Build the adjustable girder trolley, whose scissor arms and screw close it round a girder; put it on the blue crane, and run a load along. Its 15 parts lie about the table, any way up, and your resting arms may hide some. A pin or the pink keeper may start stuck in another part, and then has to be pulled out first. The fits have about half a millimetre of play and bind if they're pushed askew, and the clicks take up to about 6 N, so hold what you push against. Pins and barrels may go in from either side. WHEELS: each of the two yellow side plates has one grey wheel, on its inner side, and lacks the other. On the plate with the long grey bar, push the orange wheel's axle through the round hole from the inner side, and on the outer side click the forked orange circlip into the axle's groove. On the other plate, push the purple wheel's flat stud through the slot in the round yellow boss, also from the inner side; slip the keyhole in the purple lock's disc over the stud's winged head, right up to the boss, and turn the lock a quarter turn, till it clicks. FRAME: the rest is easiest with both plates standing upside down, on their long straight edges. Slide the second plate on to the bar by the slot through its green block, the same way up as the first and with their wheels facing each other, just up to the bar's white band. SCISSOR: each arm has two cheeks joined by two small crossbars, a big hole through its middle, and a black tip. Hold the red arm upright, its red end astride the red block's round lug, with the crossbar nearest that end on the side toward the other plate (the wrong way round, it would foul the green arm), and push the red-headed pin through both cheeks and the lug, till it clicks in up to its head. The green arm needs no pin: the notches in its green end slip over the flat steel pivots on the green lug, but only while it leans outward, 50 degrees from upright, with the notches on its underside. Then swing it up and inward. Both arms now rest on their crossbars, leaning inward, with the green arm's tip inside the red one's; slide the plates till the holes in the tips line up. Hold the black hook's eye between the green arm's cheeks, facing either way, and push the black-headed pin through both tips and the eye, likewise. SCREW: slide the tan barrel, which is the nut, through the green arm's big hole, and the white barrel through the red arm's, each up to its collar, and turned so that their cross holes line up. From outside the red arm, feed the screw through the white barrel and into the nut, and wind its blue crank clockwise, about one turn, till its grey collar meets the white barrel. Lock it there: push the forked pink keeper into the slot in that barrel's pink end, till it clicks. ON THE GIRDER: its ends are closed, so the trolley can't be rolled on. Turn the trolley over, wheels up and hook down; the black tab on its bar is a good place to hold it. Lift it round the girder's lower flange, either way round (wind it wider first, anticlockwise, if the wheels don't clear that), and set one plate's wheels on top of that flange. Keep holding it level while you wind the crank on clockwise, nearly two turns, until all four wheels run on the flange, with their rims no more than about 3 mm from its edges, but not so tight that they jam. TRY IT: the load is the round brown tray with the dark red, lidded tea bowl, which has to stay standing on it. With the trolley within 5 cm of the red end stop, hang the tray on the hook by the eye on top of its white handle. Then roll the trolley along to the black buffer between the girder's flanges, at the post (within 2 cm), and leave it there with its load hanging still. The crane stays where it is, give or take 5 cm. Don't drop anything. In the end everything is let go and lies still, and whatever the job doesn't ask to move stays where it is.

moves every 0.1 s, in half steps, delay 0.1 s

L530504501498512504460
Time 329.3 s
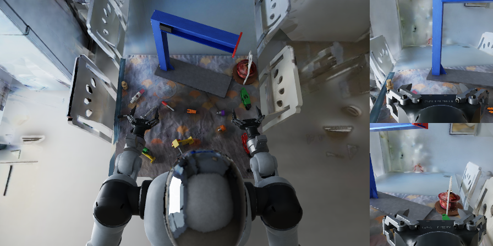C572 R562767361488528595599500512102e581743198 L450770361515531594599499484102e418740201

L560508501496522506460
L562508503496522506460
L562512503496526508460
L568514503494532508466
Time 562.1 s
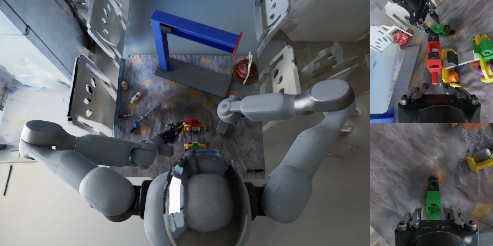C572 R548801353513596523415499552046e608672323 L492783342549562561500570429024e374692299

hold
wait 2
R496462490
R489424482
R486440493
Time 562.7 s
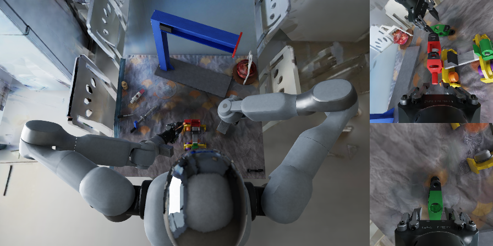C572 R548796351514597522415500553049e609670322 L492783342549562561500570429024e374692299

R492478500
hold
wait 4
R511474516496512508500
R524450533495524514500
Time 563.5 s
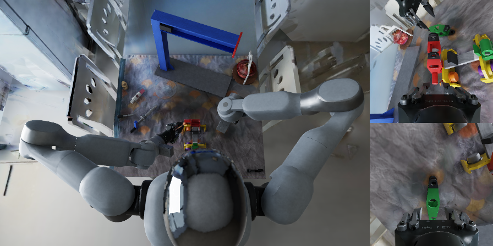C572 R547790350513597521415499553049e611666320 L492783342549562561500570429024e374692299

R528446551497530518500
R524458543497528520500
R526468541495528518500
R524472539495530518500
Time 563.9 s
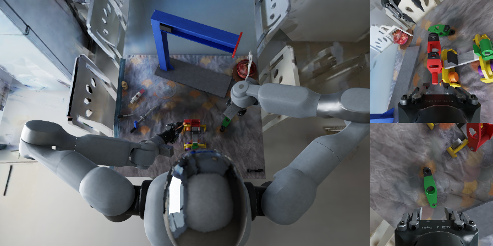C572 R552781357503599515428492569049e621665311 L492783342549562561500570429024e374692299

R524478539497528518500
R522484535497524516500
R517490525497518512500
R515494521496514508500e513518485
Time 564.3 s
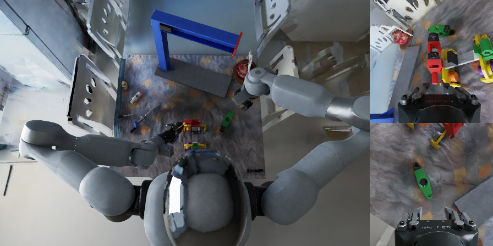C572 R556777363494599512443487581049e626666305 L492783342549562561500570429024e374692299

R513498517498512506500
R509500516498510506500
R509500514498508506500
R511500516498508506500
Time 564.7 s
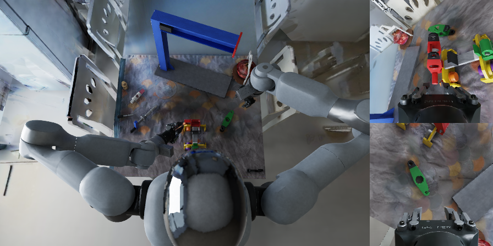C572 R558776367490599511451486586049e628668303 L492783342549562561500570429024e374692299

R511500514498508506500
R509500512498506504500
R504502506
hold
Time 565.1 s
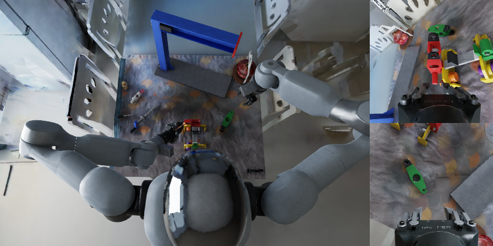C572 R559776369487599510455485588049e629669302 L492783342549562561500570429024e374692299

hold
hold
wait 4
L510456502500500500526
L520412503500500500526
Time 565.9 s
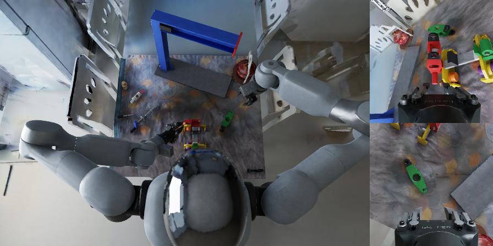C572 R560776369487599510455485588049e629669302 L492782342549562561500570429028e375690301

L538390506506510504517
L546404500509520512505e575346603
L540426502511526520500
L536444502513528523500
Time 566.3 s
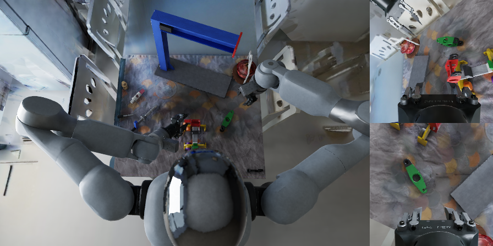C572 R560776369487599510455485588049e629669302 L499764343550563559490572431049e384670313

L532462503513526523500e580386540
L532468505513528523500
L528476503511528524500
L528476509513526521500
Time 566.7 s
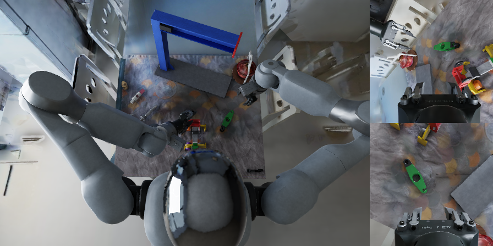C572 R560776369487599510455485588049e629669302 L506756343550568554464573442050e400647321

L530480509513526521500e596400502
L532482509513526521500e610392493
L527486513513526523500
L524492509511526524500
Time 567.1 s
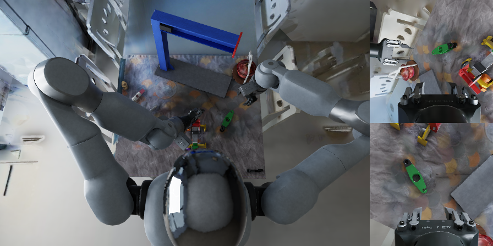C572 R560776369487599510455485588049e629669302 L513753344549571550442570457050e419629321

L529492511513526521500e585440478
L530492509513526521500e583448478
L526498509513526523500
L530496509513526521500
